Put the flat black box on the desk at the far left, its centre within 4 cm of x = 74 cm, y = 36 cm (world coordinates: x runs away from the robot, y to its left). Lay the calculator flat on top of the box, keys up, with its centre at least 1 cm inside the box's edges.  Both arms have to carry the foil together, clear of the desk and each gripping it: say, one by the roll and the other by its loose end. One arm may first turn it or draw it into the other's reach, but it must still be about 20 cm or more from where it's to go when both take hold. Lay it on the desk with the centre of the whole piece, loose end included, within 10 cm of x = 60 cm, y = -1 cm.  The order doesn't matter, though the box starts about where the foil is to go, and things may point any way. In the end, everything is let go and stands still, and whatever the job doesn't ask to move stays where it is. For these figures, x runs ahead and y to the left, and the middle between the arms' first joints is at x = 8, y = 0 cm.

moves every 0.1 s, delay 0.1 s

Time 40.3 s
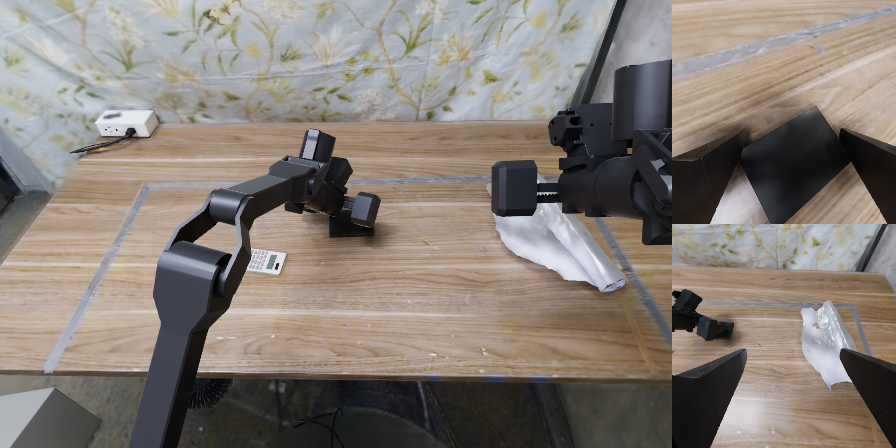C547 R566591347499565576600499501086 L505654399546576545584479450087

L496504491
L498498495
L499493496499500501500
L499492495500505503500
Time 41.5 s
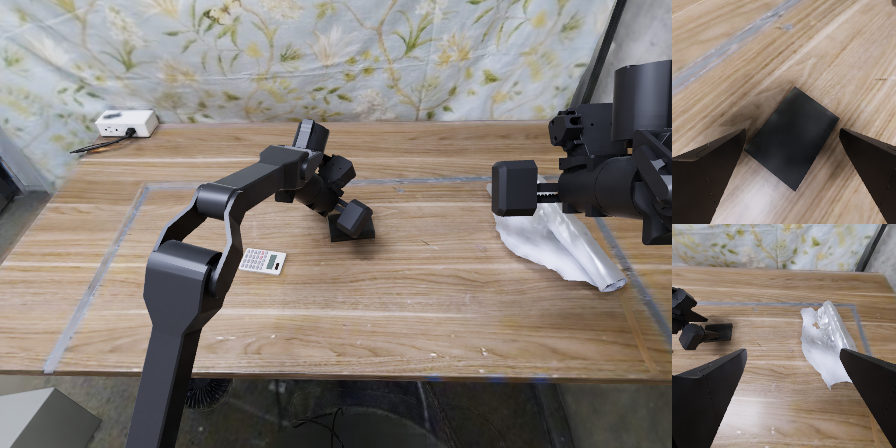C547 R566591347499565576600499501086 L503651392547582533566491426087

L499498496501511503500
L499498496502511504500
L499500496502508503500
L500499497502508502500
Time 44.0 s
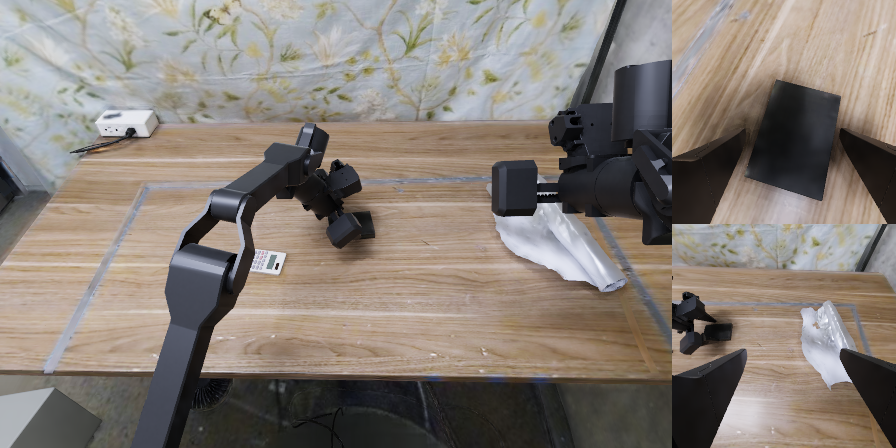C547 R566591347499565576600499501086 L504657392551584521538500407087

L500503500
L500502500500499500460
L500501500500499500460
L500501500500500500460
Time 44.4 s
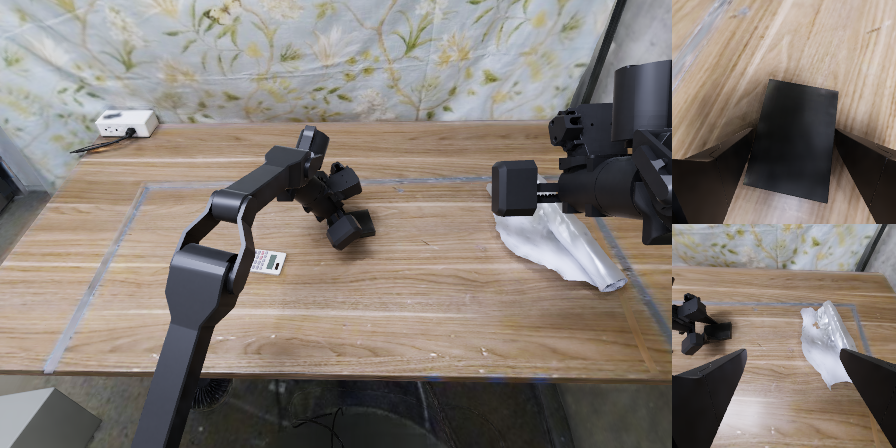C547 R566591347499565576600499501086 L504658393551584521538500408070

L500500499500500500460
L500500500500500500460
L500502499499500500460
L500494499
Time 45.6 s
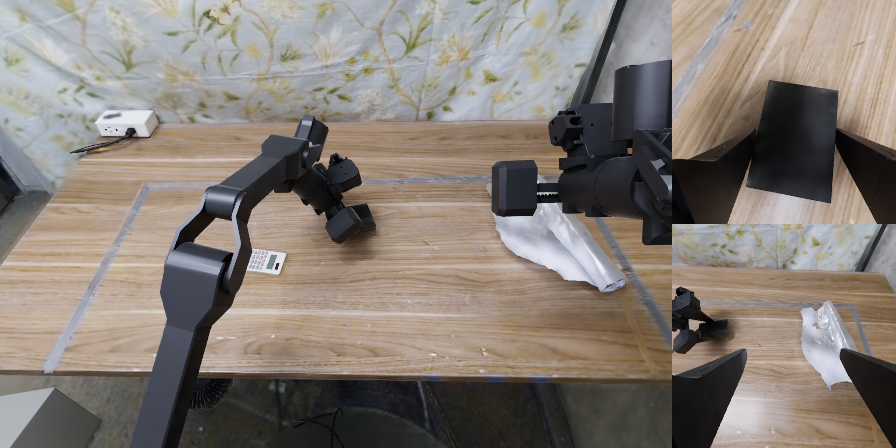C547 R566591347499565576600499501086 L504651391550584520539499408067

L500496500
hold
hold
hold
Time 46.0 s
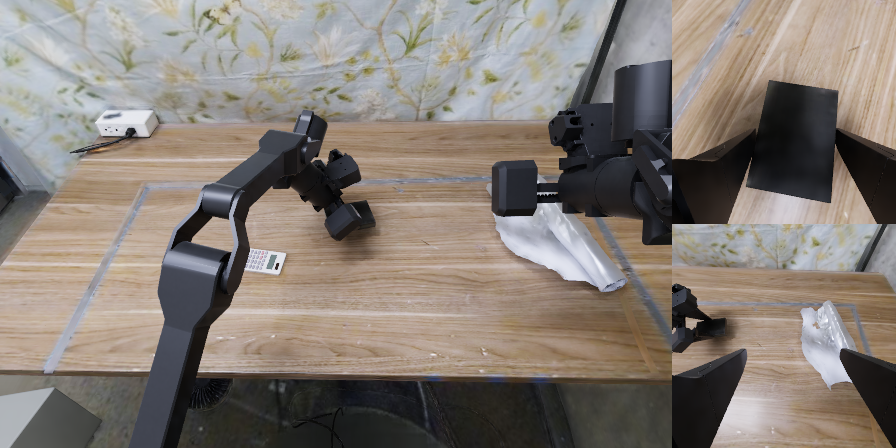C547 R566591347499565576600499501086 L504649391550584521539499408067

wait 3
L496500503500498500490
L486502510500492501490
L471504521499484502490
L455507530499476502490
L441506536499469502490
L430507538500464501490
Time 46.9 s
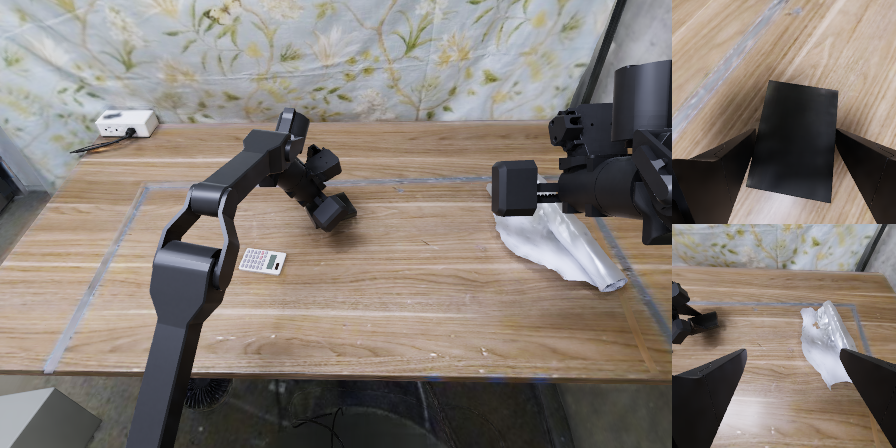C547 R566591347499565576600499501086 L491651400542585531560500420067

L421506537501461501490
L414504534502459500490
L410504529503458499490
L412502523505459498490
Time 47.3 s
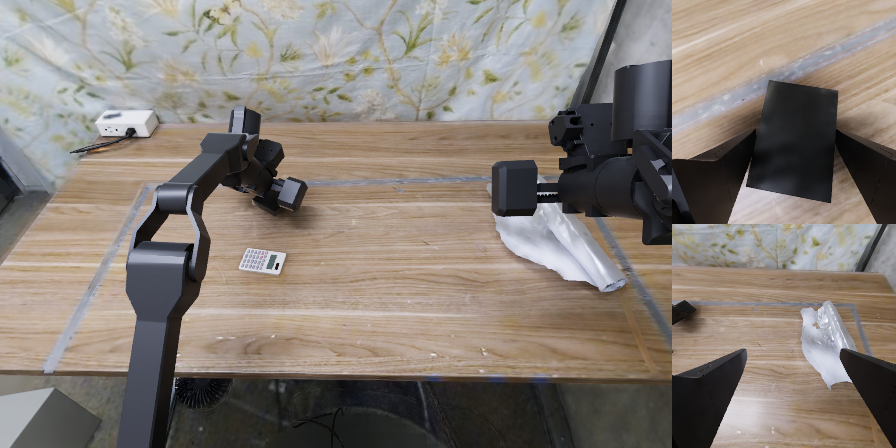C547 R566591347499565576600499501086 L459654414517585550593503463067

L415500517506462497490
L424500510506466497490
L437500506506471497490
L452498503505478498490
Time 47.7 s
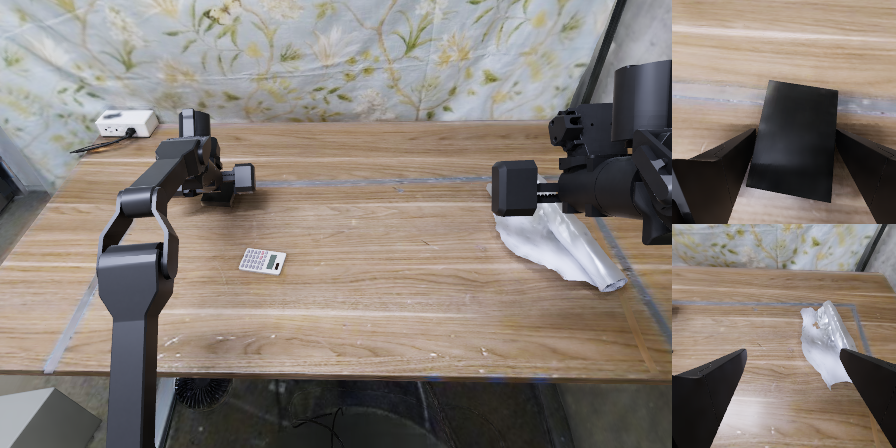C547 R566591347499565576600499501086 L426654420491581558599502513067

L471499501503487499490
L489500500501495500490
hold
hold
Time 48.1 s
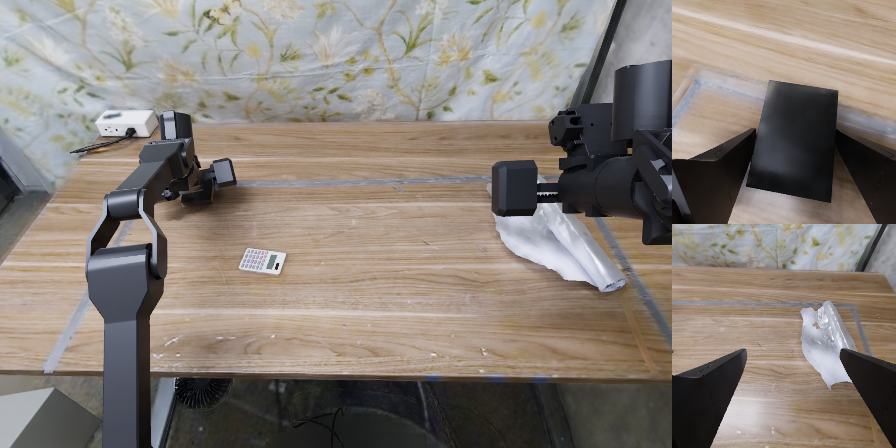C547 R566591347499565576600499501086 L416654421482579559596500529067

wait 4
L500502501
L499505502
L499508502
L499507503
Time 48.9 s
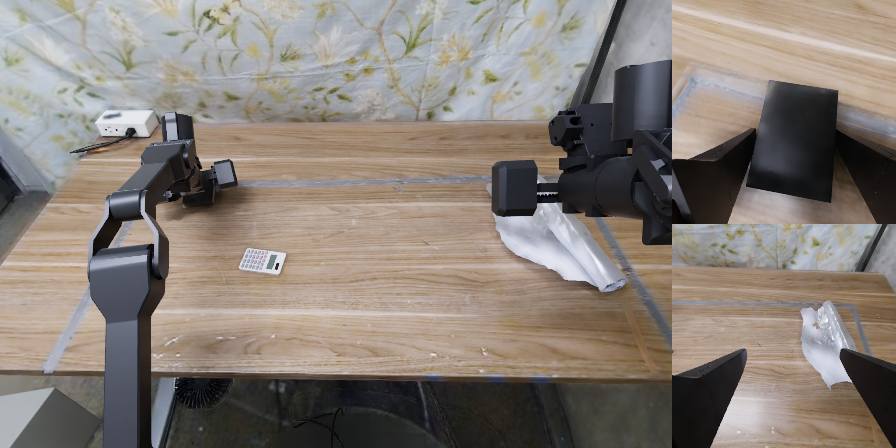C547 R566591347499565576600499501086 L416656421482579559596500529067

L500505502
L500502501
L500503500500500500521
L500502500500500500521
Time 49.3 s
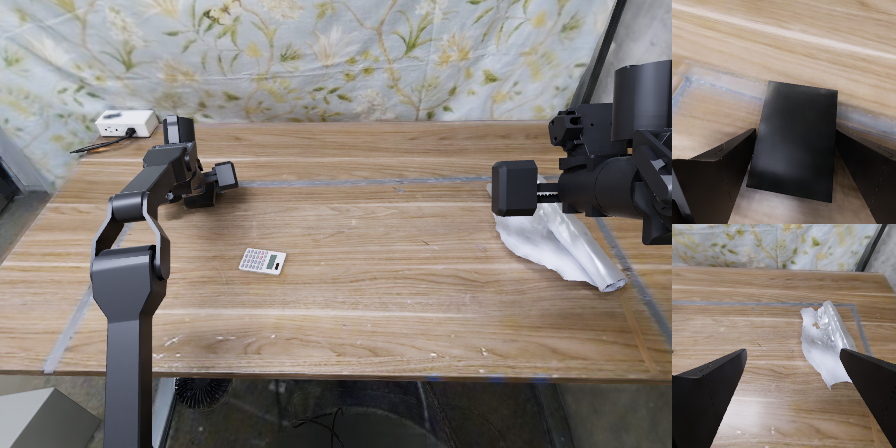C547 R566591347499565576600499501086 L416657422482578559596500529067

L500501500500500500520
hold
hold
hold
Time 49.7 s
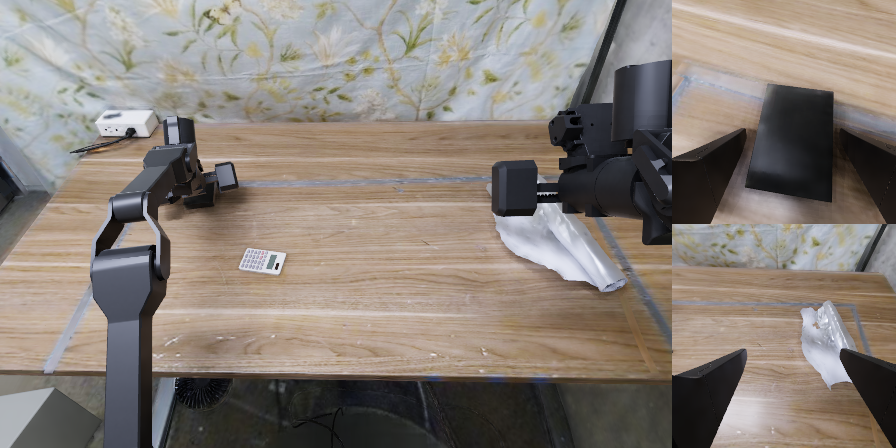C547 R566591347499565576600499501086 L416657422482578559596500529086

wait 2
L501496498
L501491495
L502489494
L501488494
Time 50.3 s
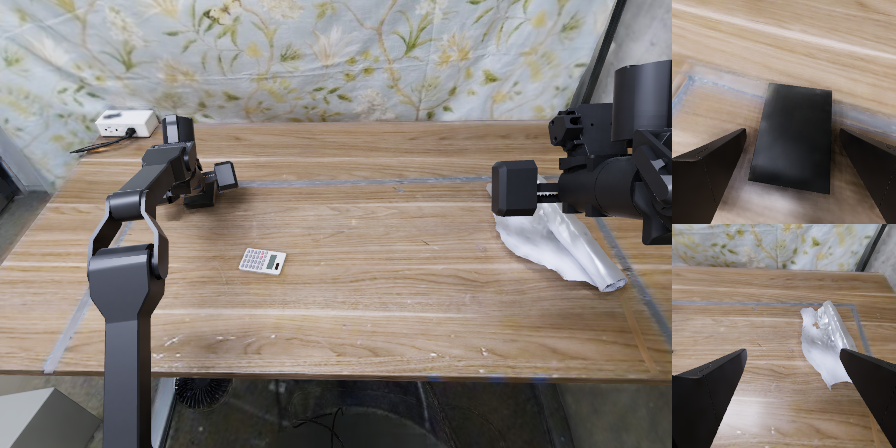C547 R566591347499565576600499501086 L416656421482579559596500529086

L501489493
L501488494
L501489494
L502489494
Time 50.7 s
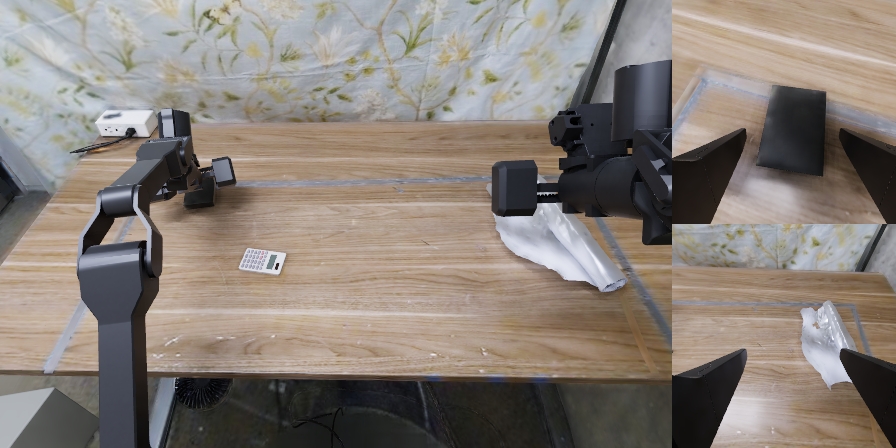C547 R566591347499565576600499501086 L417651418482578559596500529086

L500494495
L500497498
hold
hold
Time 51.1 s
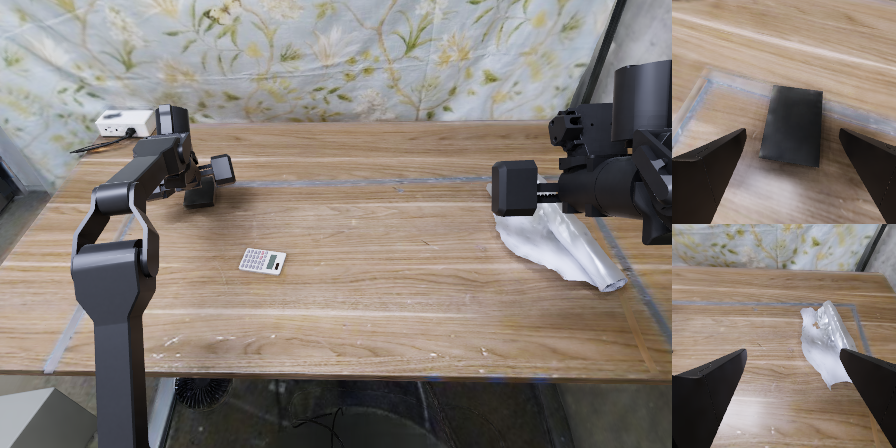C547 R566591347499565576600499501086 L417649417482578559596500529086

hold
L501500500
L504502498499498498500
L509504494497496496500
L514503492497494495500
L520505489496492494500
L523505485495489492500
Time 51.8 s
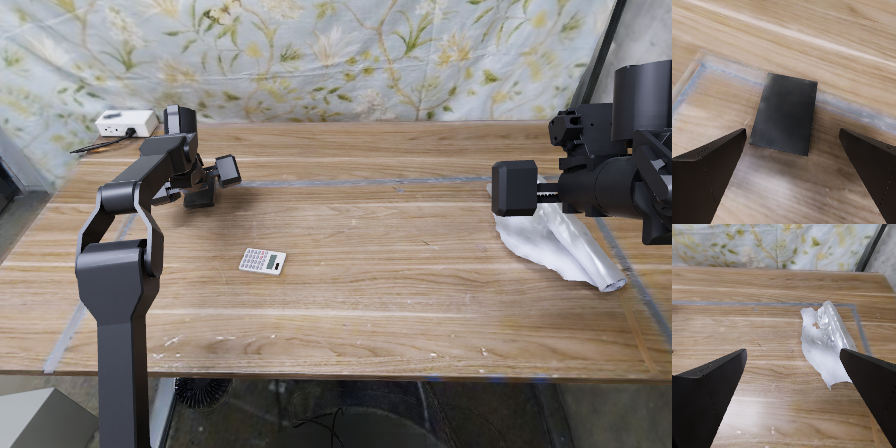C547 R566591347499565576600499501086 L421650415482581555593497535086

L526507482494487492500
L528507479493486492500
L529506477493485492500
L529505474493484493500
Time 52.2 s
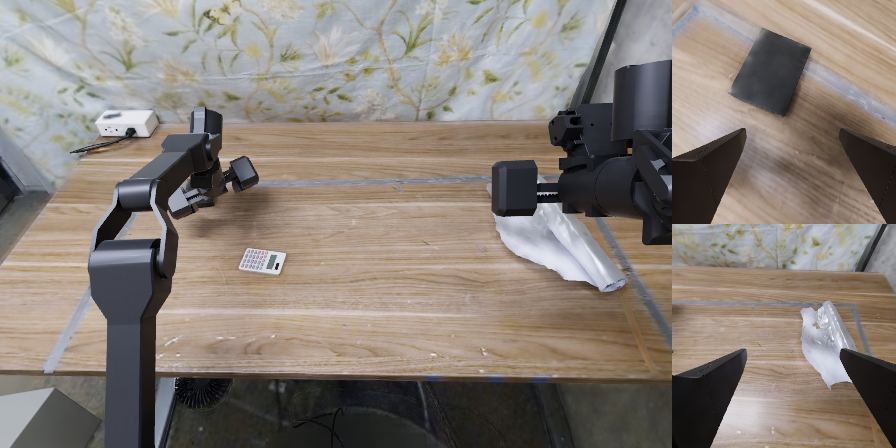C547 R566591347499565576600499501086 L432652407481587545585491553086

L528504472494482494500
L528504470493482495500
L527503469494481496500
L526500468494481498500
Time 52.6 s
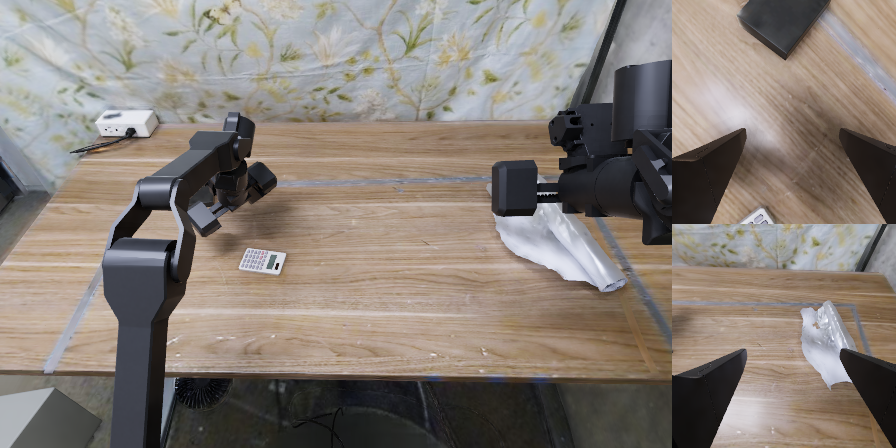C547 R566591347499565576600499501086 L443653396477592532568492573086

L523499468495481499500
L522498468496482500500
L520498469496483501500
L517496470497484502500
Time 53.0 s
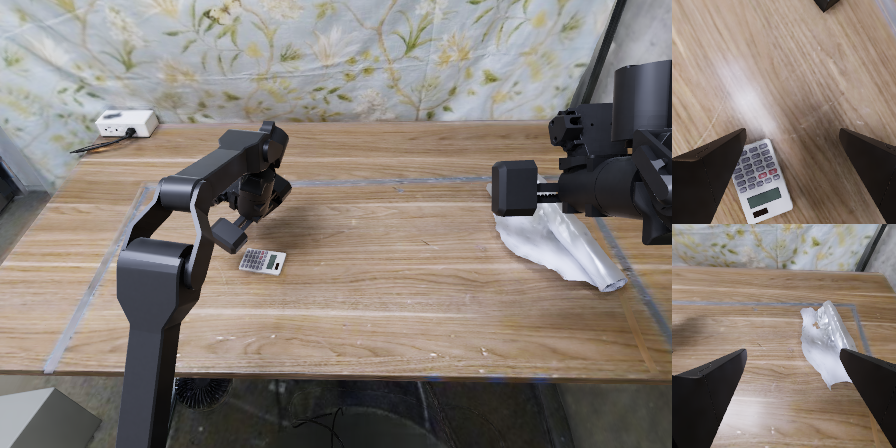C547 R566591347499565576600499501086 L453652383470594520548497588086

L514495472498485503500
L512495475499487503500
L509495478500488503500
L508495482500490503500
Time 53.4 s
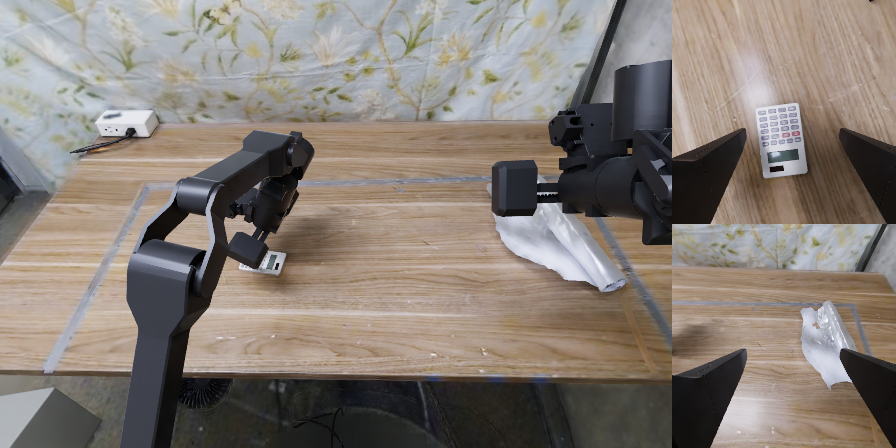C547 R566591347499565576600499501086 L458650373463592511529500596086

L506496485500492503500
L504496489500494502500
L502498494500497501500
L501499497
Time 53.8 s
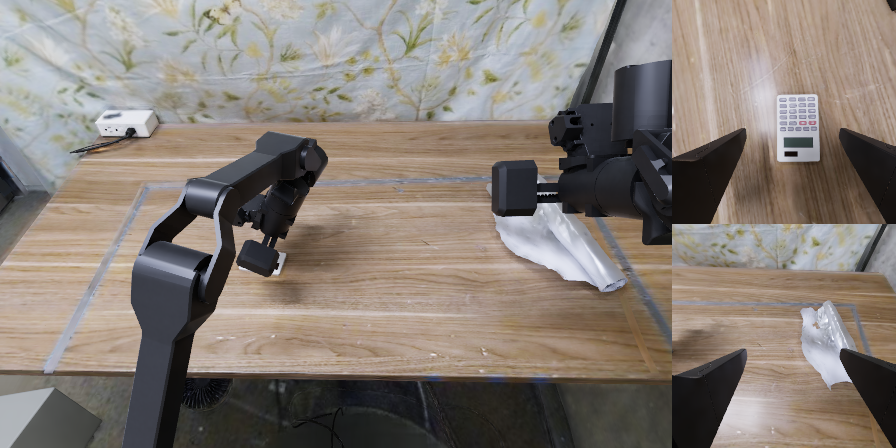C547 R566591347499565576600499501086 L460648367458591507519501598086

hold
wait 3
L500505502
L500510504
L500513505500500501500
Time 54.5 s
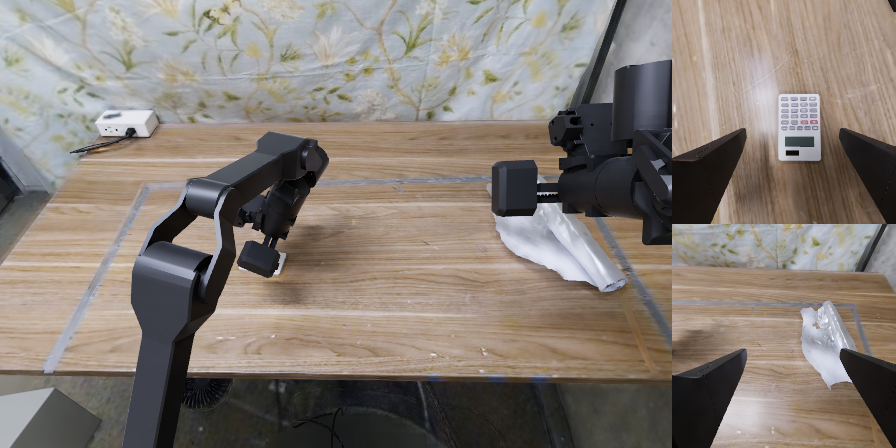C547 R566591347499565576600499501086 L460649367458591507519501598086

L499513506
L499513505
L499512505501500501500
L497513504
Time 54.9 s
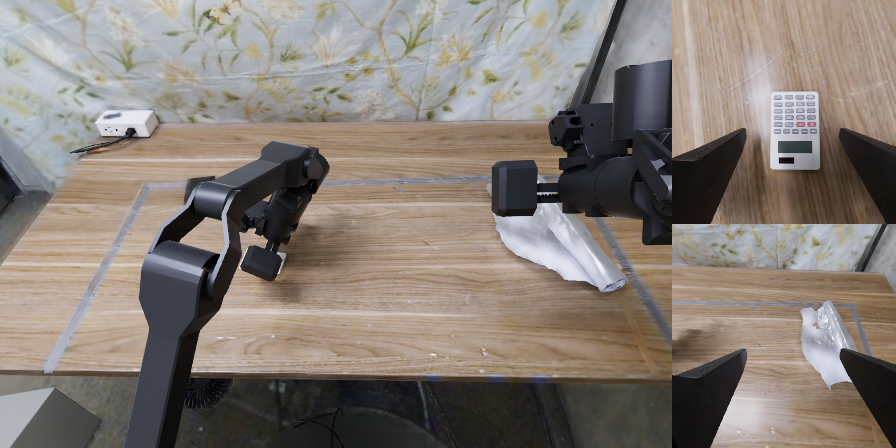C547 R566591347499565576600499501086 L460654369457590507519501598086

L496513502
L497511501
L498508501
L499505501
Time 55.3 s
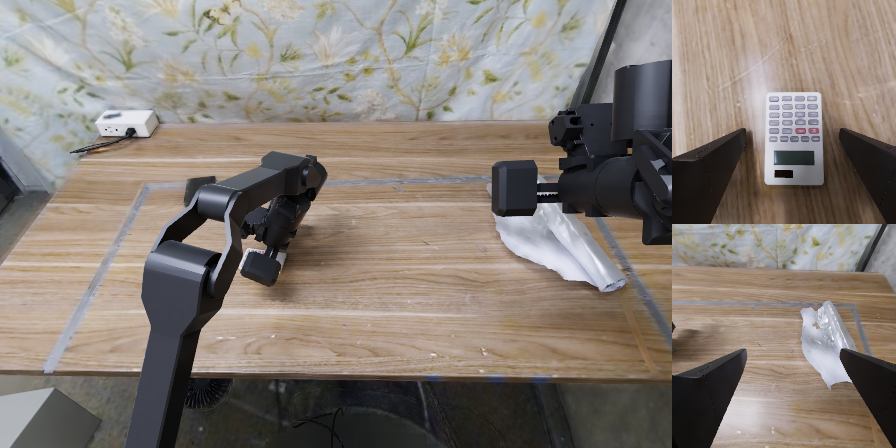C547 R566591347499565576600499501086 L459658370457590508519501598086

L500503500
L500502499499500500460
L500502500499500500460
L500502500500500500460
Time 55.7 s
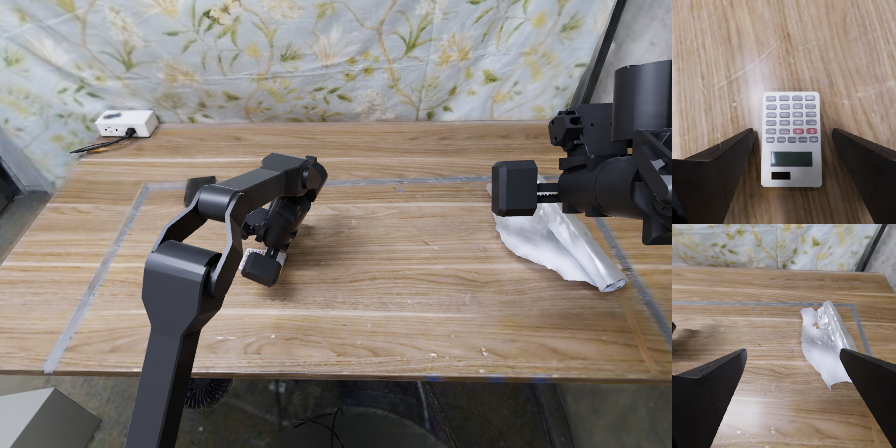C547 R566591347499565576600499501086 L459659370457590508519500598062

L500502499500500500460
L500503498499500500460
L500502499499500500460
L500502499499500500460
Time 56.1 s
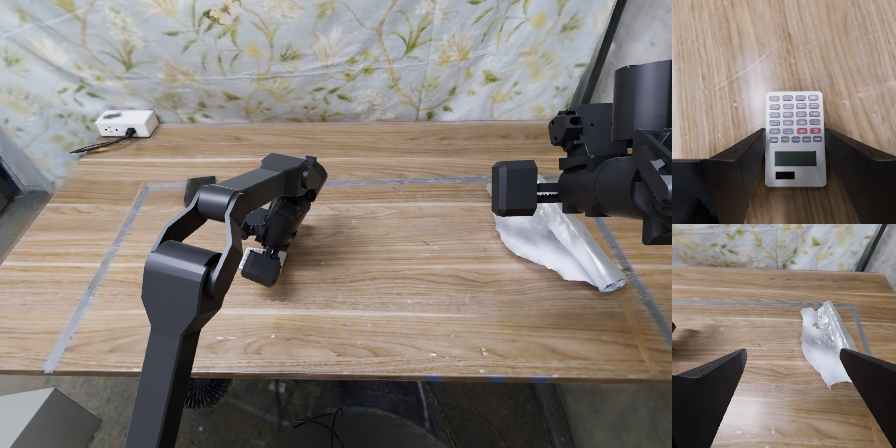C547 R566591347499565576600499501086 L459659370457590508519500598049

L500497499
L500491499
L500487499
L500485500
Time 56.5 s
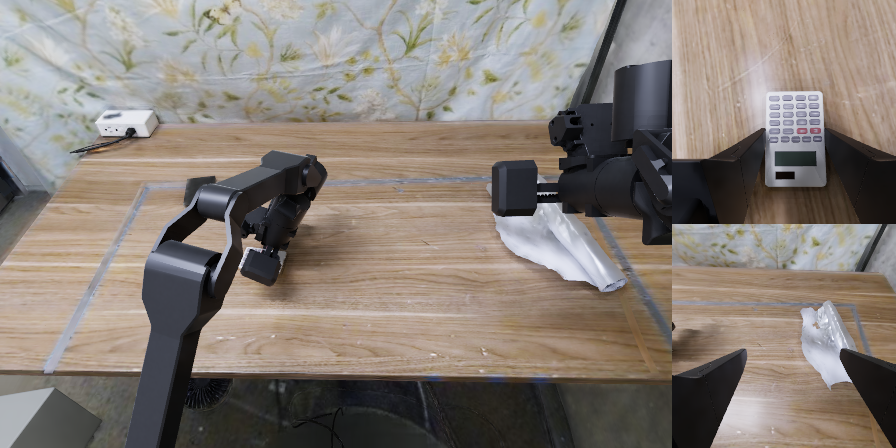C547 R566591347499565576600499501086 L459657370457590507519501598049

L500486499
L500487499
L500486499
L500486499
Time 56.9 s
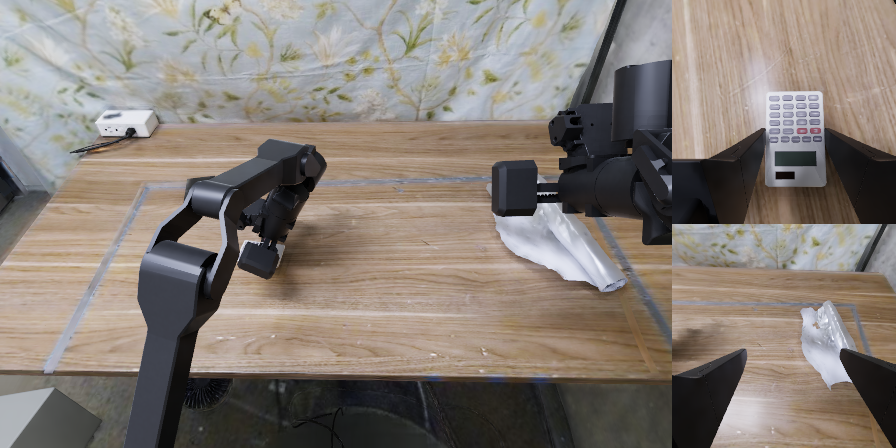C547 R566591347499565576600499501086 L459652370457590507519501598049

L500486499
L500486500
L500486500
L500485499
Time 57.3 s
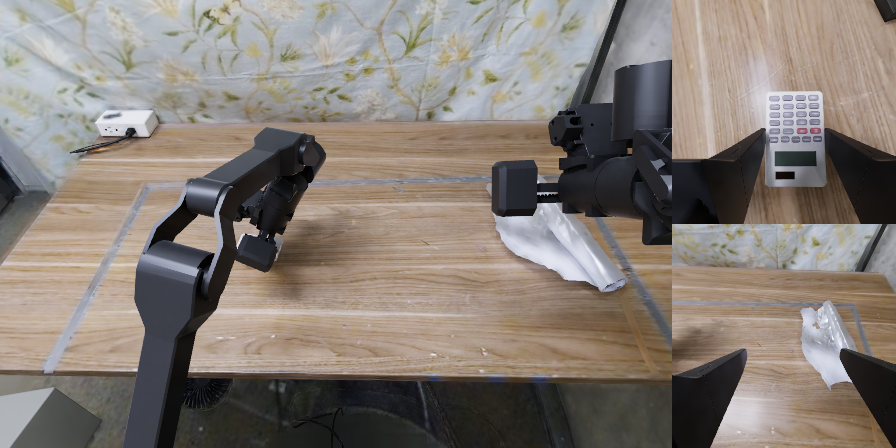C547 R566591347499565576600499501086 L459646369457590507519501598049

L499486499
L500486499
L500492500
L500497500
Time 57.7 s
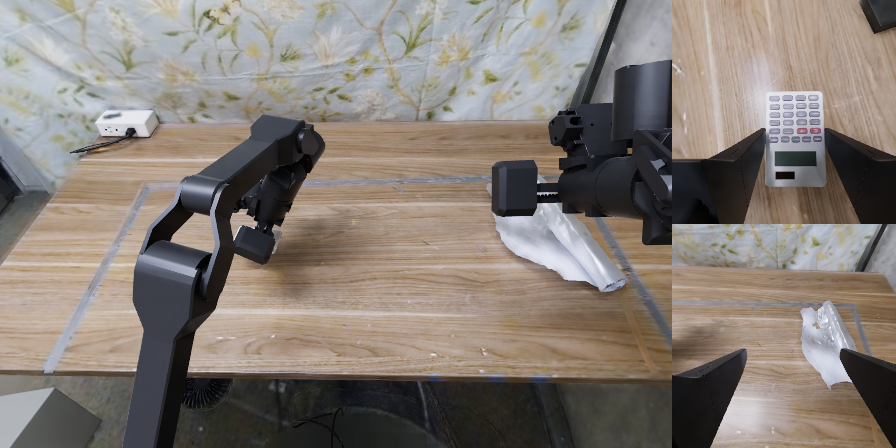C547 R566591347499565576600499501086 L458641369457590507519501598049

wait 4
L500500501
L499501503500502499490
L497503508500504498490
L496505511499507498490
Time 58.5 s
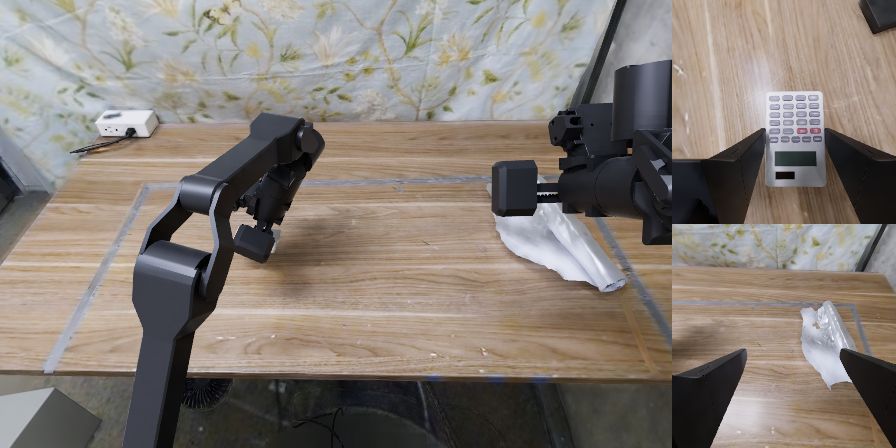C547 R566591347499565576600499501086 L458641370458590508520501598049

L494505515500508497490
L494506519500510496490
L492508522500512496490
L490507524501514496490
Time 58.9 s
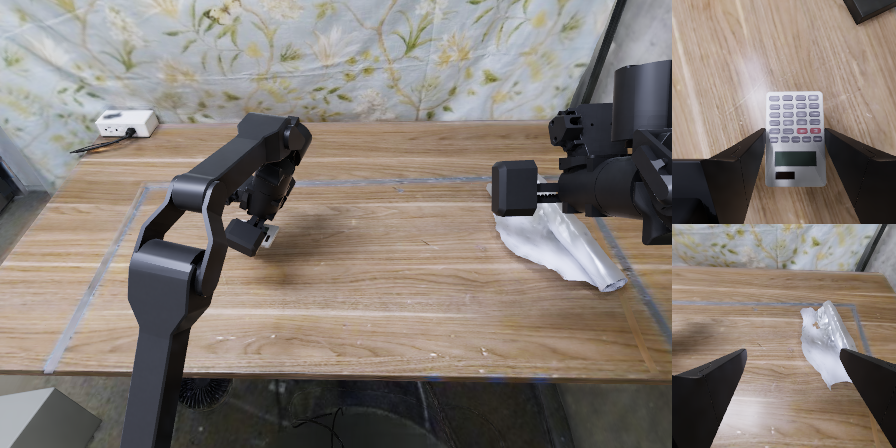C547 R566591347499565576600499501086 L456644376463592512532501595049

L487507526502515496490
L486506528502517497490
L484505530503518498490
L481504531505519499490
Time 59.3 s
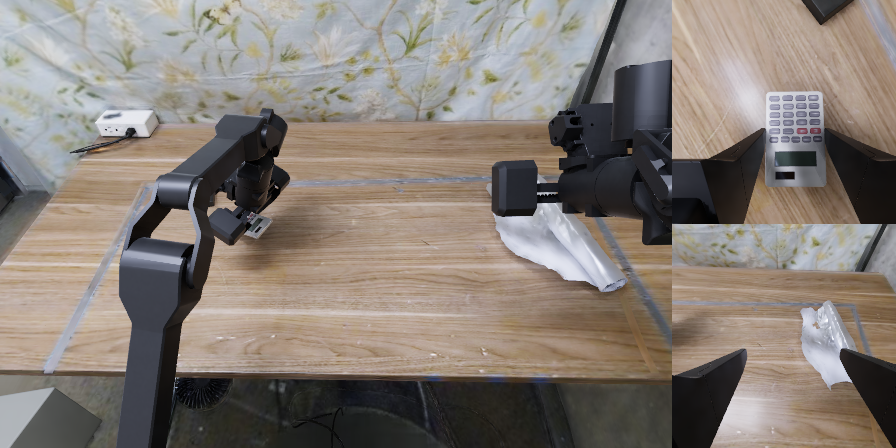C547 R566591347499565576600499501086 L451647386472594520551496586049

L479504531506519499490
L478502531506520501490
L477500531506520503490
L475498530507520504490
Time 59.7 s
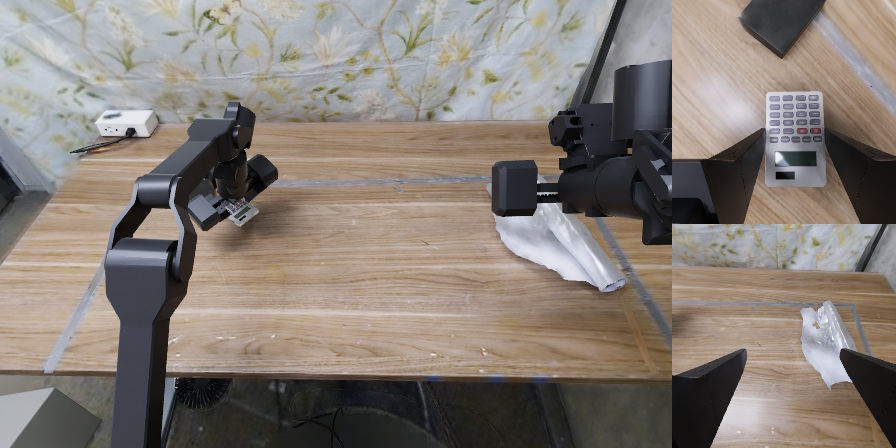C547 R566591347499565576600499501086 L442648398481592533572490569049

L473497529508519505490
L473497527508518506490
L474496525508518507490
L474494522508517508490
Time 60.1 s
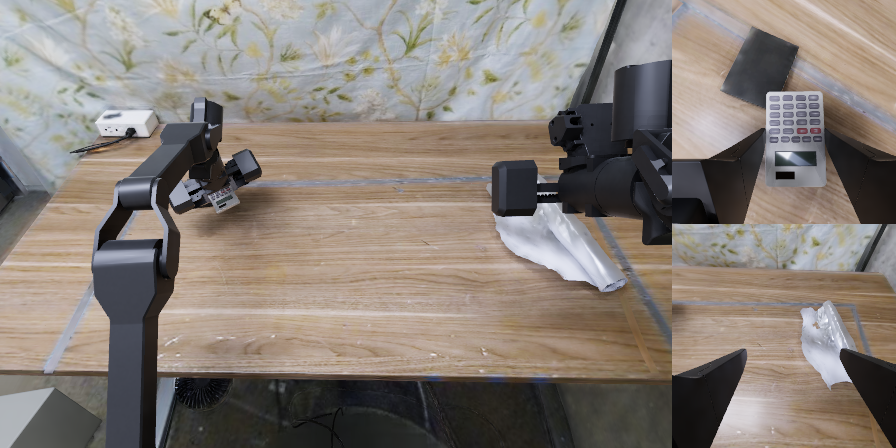C547 R566591347499565576600499501086 L432648409487587547588489546049

L474494520508515508490
L476494517508513508490
L478494514507511508490
L482495512506510508490
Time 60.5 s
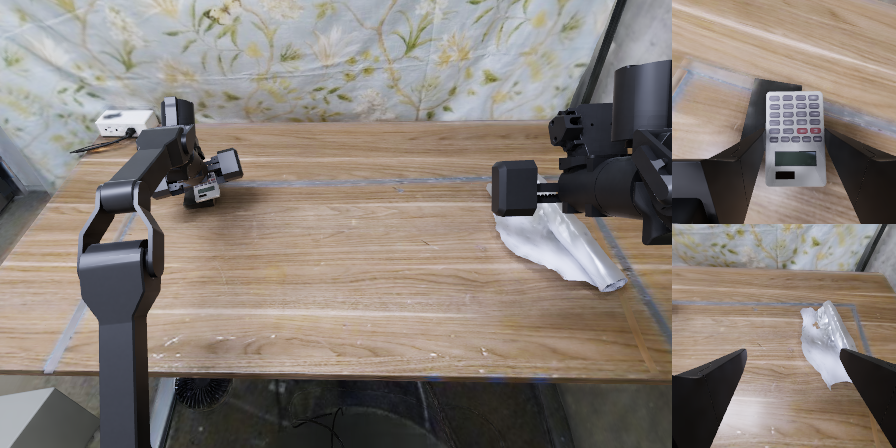C547 R566591347499565576600499501086 L422646417489581558596494526049

L486495509504508506490
L489497507503506504490
L494498504502503503490
L497500502
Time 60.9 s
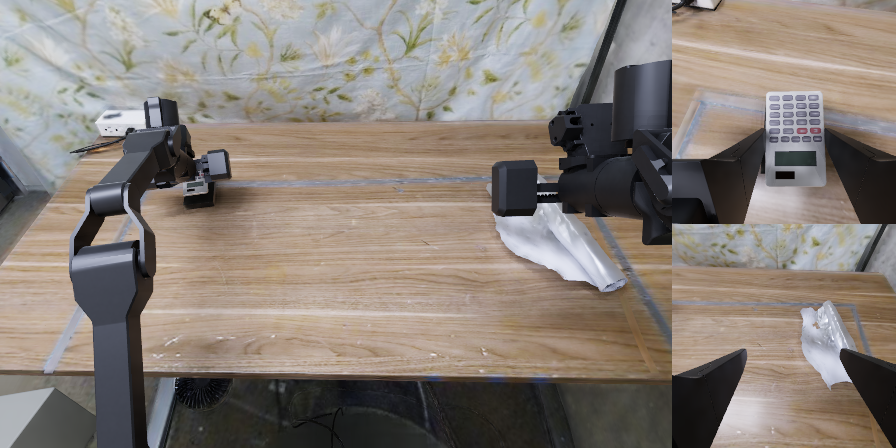C547 R566591347499565576600499501086 L417645420490577563599500516049

hold
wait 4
L500502501
L500506502
L500508503
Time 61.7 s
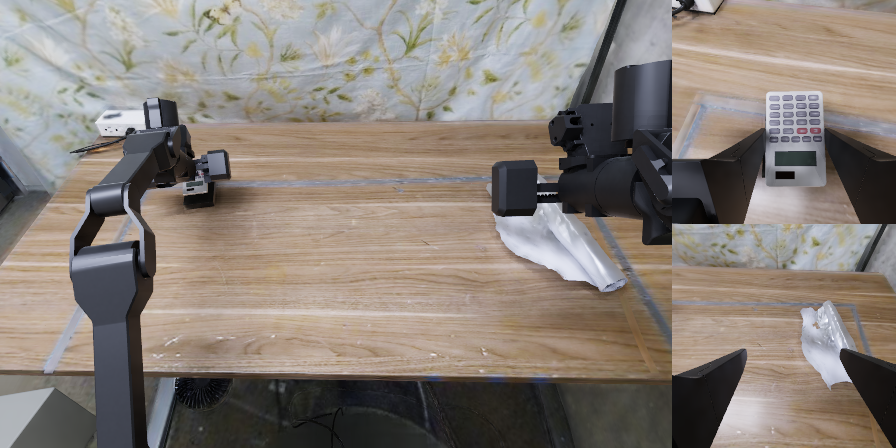C547 R566591347499565576600499501086 L417646421490576564599500515049

L499508502
L500507502
L499508502
L500508503
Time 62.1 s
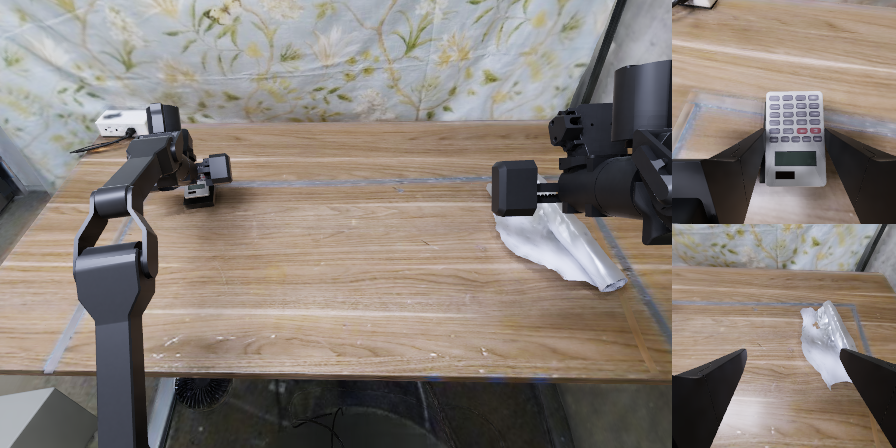C547 R566591347499565576600499501086 L416649422490576564599500515049

L499507503
L500506503
L500508502
L500505502
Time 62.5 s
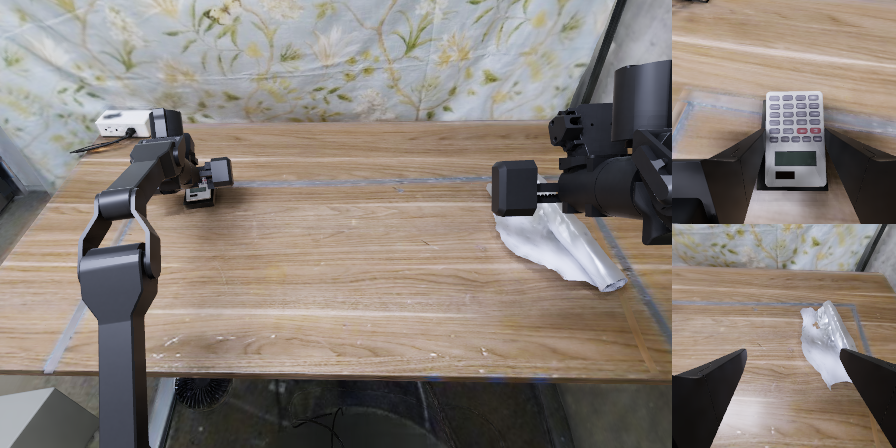C547 R566591347499565576600499501086 L416652423490576564599500515049

L500504501
L499502501500500500539
L500502500499500500539
L500502500499500500536
